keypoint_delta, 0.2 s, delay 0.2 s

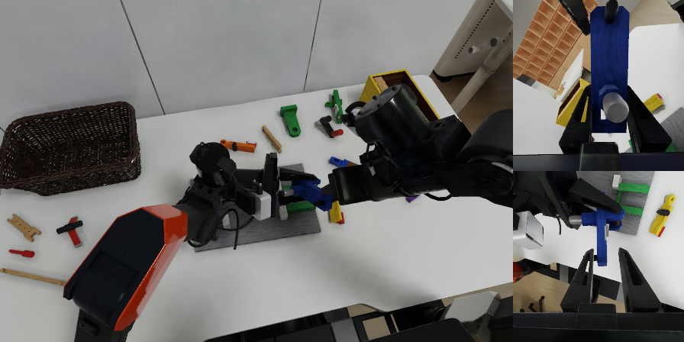R 125 451 231, -42 87 27, 89 33 32, 27. L 100 513 267, 100 1 -3, -3 77 -64, 30. Camera 671, 0 86 51, 100 0 0

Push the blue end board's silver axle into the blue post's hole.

R499504501504502500496499497 L503504498500491507499509492
